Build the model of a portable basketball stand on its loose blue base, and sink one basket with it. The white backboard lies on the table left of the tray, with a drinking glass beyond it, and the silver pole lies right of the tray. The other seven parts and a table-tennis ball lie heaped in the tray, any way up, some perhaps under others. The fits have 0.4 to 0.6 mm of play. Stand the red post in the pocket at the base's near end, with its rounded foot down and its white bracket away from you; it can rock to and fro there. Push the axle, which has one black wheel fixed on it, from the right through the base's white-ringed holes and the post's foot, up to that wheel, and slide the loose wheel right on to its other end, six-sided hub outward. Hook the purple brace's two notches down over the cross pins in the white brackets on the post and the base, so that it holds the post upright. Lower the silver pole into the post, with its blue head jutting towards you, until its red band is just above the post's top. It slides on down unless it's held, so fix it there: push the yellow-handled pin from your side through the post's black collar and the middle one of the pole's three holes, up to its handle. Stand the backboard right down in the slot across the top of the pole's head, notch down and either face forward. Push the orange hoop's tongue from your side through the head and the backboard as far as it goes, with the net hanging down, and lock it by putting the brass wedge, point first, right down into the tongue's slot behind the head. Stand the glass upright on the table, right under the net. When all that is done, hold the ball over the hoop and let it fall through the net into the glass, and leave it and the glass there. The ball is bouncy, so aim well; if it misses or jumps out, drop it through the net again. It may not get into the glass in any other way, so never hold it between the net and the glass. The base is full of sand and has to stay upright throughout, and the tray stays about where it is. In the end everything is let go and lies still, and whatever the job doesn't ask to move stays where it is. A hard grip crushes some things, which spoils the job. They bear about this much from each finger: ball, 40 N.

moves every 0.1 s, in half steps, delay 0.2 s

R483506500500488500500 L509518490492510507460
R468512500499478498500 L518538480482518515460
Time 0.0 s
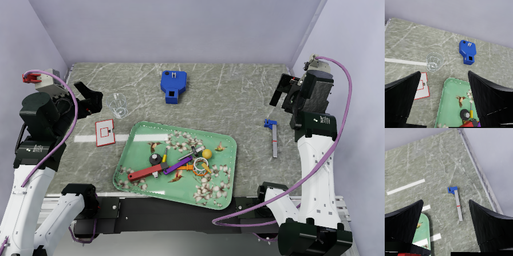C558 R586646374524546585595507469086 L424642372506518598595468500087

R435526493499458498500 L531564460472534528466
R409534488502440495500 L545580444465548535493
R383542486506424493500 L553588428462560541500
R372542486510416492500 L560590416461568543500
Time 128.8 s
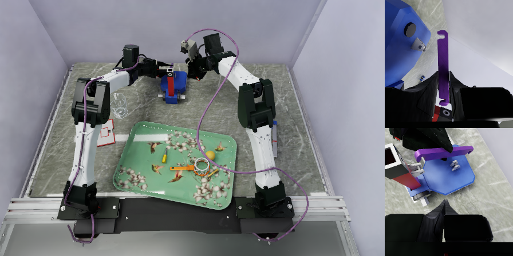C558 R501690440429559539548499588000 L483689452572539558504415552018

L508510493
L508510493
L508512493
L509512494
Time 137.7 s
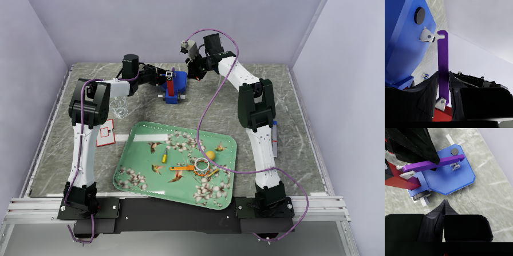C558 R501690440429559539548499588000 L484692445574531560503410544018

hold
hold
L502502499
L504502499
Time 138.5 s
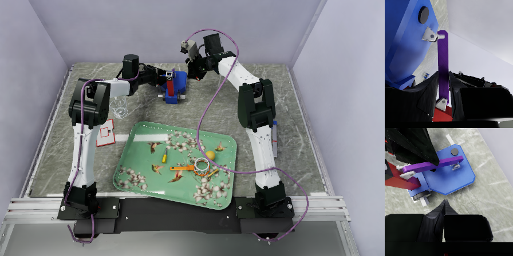C558 R501690440429559539548499588000 L484692445574533559503411546018

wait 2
L498502501498500501490
L496502501496498500490
L494504502494498500490
L493504503492498501490
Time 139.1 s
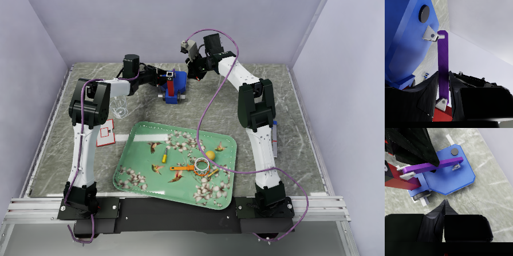C558 R501690440429559539548499588000 L484693444574534558503412547018

L498504501492498501490
L502506499492500501490
L498504501494498500490
L494504502494498500490
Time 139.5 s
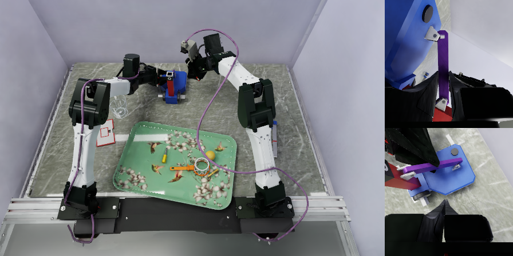C558 R501690440429559539548499588000 L484693444574536557504413550018

L494504502
L494502502
L494502502
L494502502
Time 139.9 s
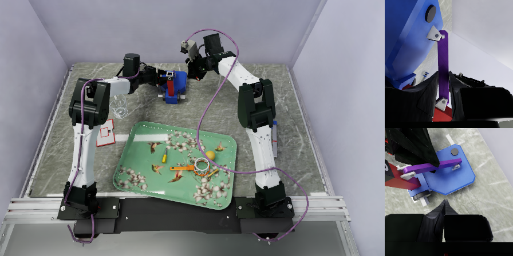C558 R501690440429559539548499588000 L484693444574537557504414552018

L494502502
L494502502
L496502501
L496502501
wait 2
L499504498496500500490
L501506497492500501490
L500508496489500500490
L500510496487500501490
L500510496487500501490
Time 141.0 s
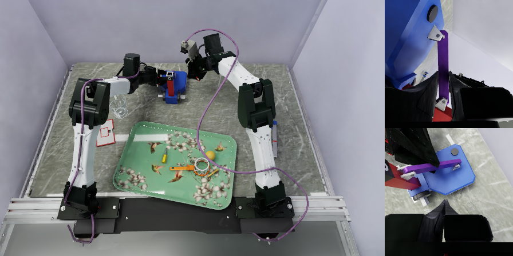C558 R501690440429559539548499588000 L484694444574538556503416553018

L500510496487500501490
L500510496489502500490
L500510494491502499490
L500510494494502500490
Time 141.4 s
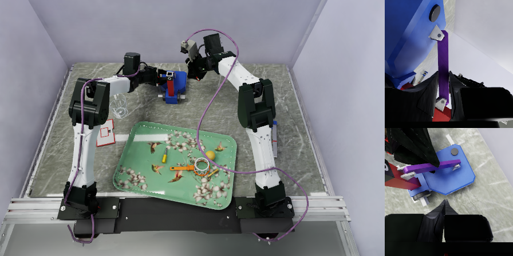C558 R501690440429559539548499588000 L484693444573541555504417556018

L502510493
L502510493
L502510495
L501506497
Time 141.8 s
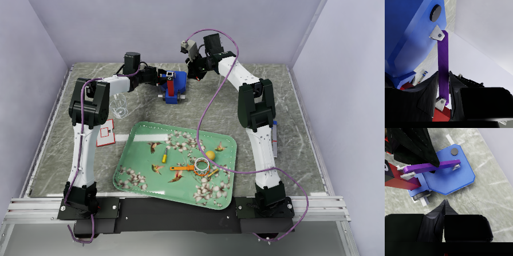C558 R501690440429559539548499588000 L484694444573542554504418558018

L501504497
L501504497
L501504497
L501504497
L501504497
L501504497
L501504497
L501504497
L501504497
L501504497499500498515
L502504499499500498515
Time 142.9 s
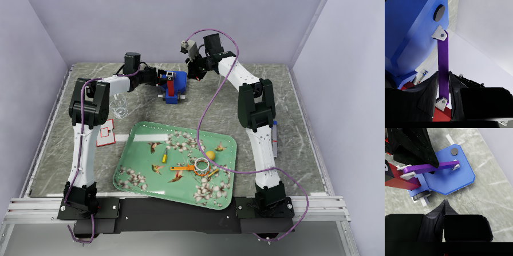C558 R501690440429559539548499588000 L484694444573542553504419558018

L501504497499500498514
L497506503
L494508507
L494508507
